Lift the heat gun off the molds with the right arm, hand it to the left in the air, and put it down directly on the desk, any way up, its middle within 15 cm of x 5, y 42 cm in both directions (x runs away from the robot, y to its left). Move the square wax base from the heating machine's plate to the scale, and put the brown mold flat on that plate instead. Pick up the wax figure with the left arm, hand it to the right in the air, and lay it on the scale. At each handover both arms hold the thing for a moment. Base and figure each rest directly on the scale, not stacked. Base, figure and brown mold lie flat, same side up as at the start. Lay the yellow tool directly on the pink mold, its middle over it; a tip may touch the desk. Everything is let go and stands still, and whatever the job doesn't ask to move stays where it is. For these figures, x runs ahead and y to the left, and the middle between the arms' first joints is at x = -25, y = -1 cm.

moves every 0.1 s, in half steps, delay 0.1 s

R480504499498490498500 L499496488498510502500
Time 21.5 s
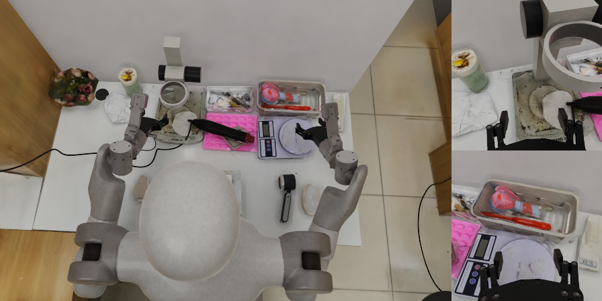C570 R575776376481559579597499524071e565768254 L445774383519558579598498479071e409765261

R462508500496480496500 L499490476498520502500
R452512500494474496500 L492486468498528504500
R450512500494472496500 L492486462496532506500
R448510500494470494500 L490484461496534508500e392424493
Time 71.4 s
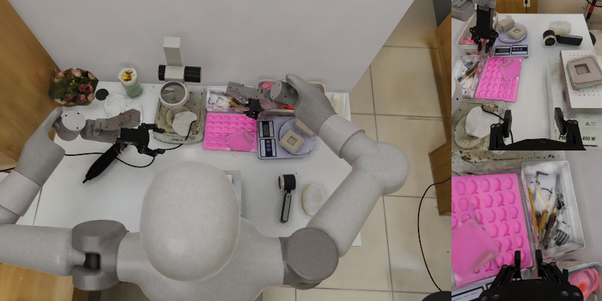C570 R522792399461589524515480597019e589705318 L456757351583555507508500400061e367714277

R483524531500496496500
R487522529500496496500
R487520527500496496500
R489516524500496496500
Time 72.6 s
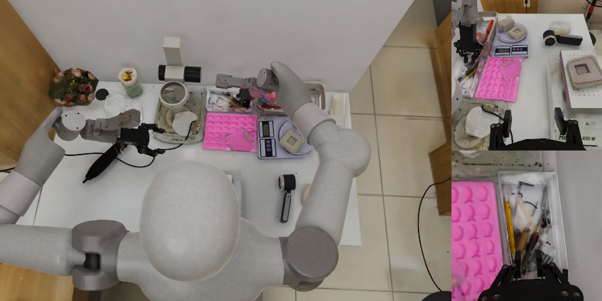C570 R516800411464590523509479597019e572711326 L456757351583555507508500400061e367714277

hold
hold
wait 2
R496502500502486496500
R490500500506474492500
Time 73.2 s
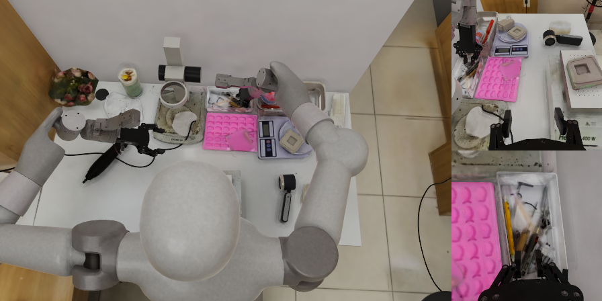C570 R516800410464591522502477597019e570711327 L456757351583555507508500400061e367714277

R482498501510468490493
R482496501512466491493
R482496501513464489493
R482496501513464489500
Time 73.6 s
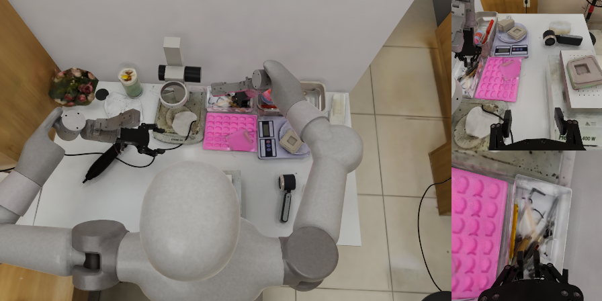C570 R513800410465592521478471593011e567710328 L456757351583555507508500400061e367714277

R480496503512464491489
R482498503512466491490
R482498503512466491500
R480498501513464489500
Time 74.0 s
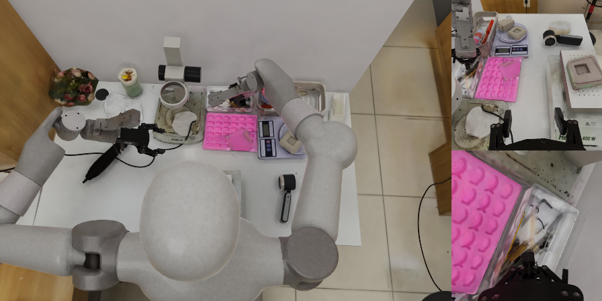C570 R509800410467592520453466581000e563709330 L456757351583555507508500400061e367714277

R480500501513464489500
R480500501512464491500e480506503
R482502503512464491500e480508503
R478504501510466492500
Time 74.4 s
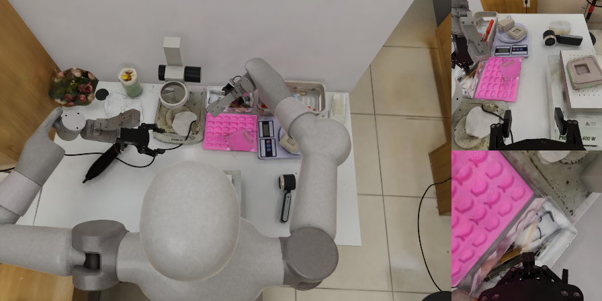C570 R506801410469593520430464562000e559709330 L456757351583555507508500400061e367714277

R478504499510464490500
R480504499513464489500
R480504501513464489500
R478504501510464490500
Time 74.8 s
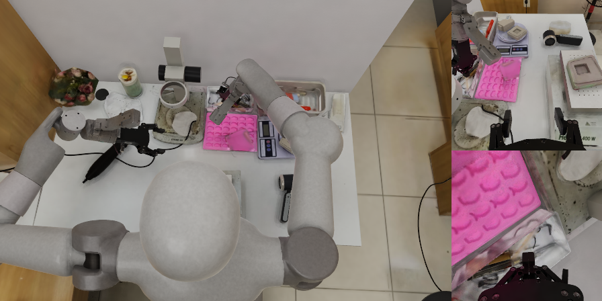C570 R502802410471594519414466538000e554709331 L456757351583555507508500400061e367714277

R480504501512464491500
R480506501512464491500e482506499
R480504499510466490500e482508499
R476506497510468492500
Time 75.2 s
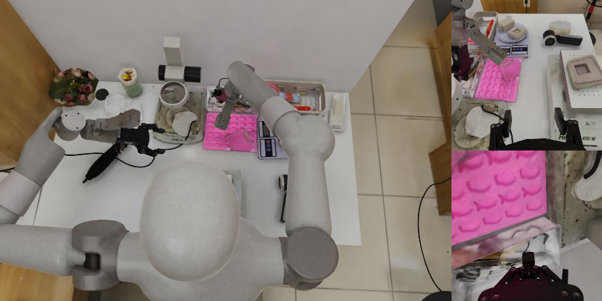C570 R499803410473594520405471511000e549710331 L456757351583555507508500400061e367714277

R482526495504482496500
R488544493498494500500
R494544492
R496534490496500500500
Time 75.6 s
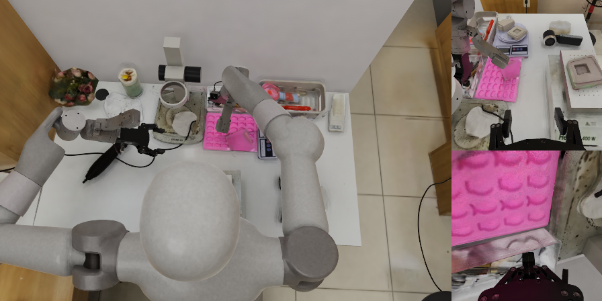C570 R496810409473594519404472502000e543714330 L456757351583555507508500400061e367714277

R498520496
R496514498
R498506504504500500500
R502504510506502500500
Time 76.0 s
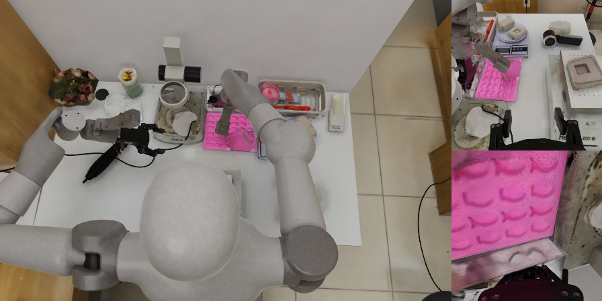C570 R496812410473594520404472502000e540717330 L456757351583555507508500400061e367714277

R503504514508502498500
R503506516510502498500
R502504510506502500500
R504500508504502500500
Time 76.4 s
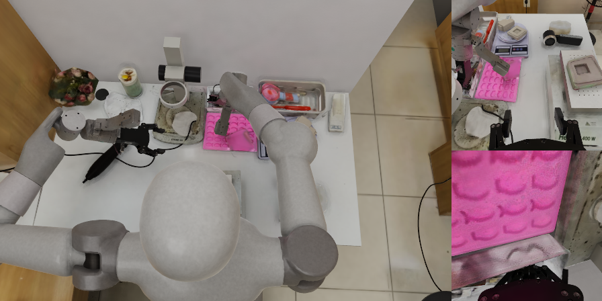C570 R496813412474593525404472502000e542717330 L456757351583555507508500400061e367714277

R502490506e520502501
R502480502e526494503
R495482488494500504500
R499488480488498501500
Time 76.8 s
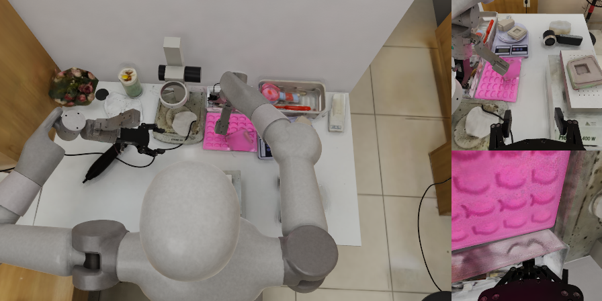C570 R496811412474593525404473502000e544717330 L456757351583555507508500400061e367714277

R499496482488498501500
R498504490492498502500
R494512492
R498516496
